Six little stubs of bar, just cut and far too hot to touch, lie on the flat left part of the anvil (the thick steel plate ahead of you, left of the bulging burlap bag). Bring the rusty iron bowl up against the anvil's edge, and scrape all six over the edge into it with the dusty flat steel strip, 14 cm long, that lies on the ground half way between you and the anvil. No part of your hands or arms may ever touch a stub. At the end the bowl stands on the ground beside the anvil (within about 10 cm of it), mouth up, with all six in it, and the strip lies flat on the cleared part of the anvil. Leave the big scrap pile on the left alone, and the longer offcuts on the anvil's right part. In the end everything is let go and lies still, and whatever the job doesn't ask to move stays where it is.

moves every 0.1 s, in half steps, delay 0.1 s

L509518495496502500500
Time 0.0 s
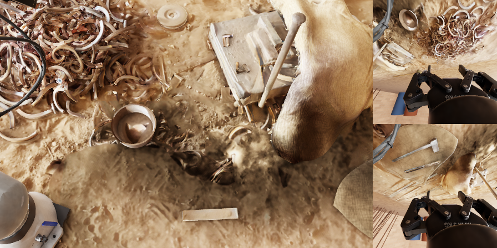C567 R630633299516587547405500533087e566591161 L421634369516587546405500532088e385592223

L516536490493504501500
L532568484486508502491
L540586482484510501491
L548600479479512501485
L549602477479512501492
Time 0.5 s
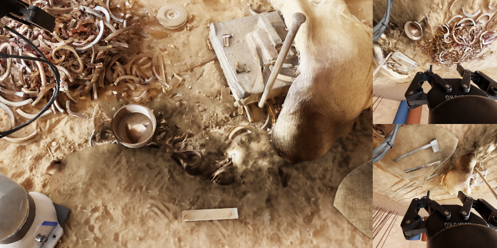C567 R630633299516587547405500533087e566591161 L428650365517592534408503538077e383589227

L548604474479512503486
L549606477479514503493
L549606477479514501487
L550604480479512501493
L549604477479512501485
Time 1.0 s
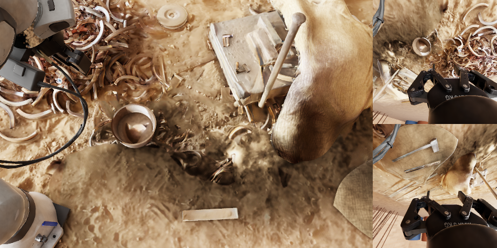C567 R630633299516587547405500533087e566591161 L440678357517598512413509548060e384576246

L549606477479512501491
L547598481479510501487
L544588483481510502494
L532558489487508500492
L521540494492504498500
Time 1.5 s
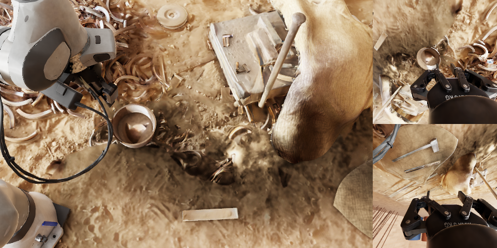C567 R630633299516587547405500533087e566591161 L451704350515599492418517554042e396565275

L508514497
L504504500
hold
hold
hold
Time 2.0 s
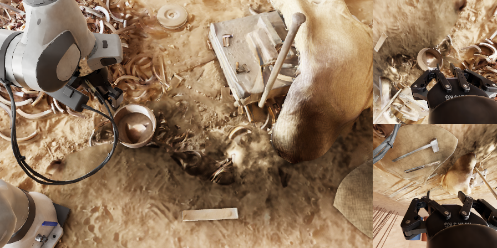C567 R630633299516587547405500533087e566591161 L453707350515598490419518555039e400564282

L503518499
L505536498
L507554499
L509554500
L509542500
L506532501
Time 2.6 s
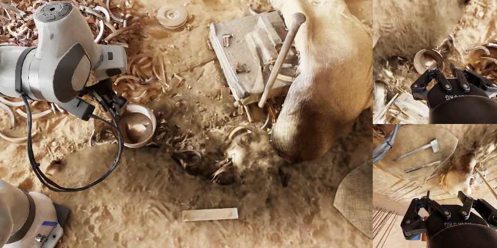C567 R630633299516587547405500533087e566591161 L455717349515598489418518555039e408565291

L504520500
L502516501
L502512501
L502512501
L502508501
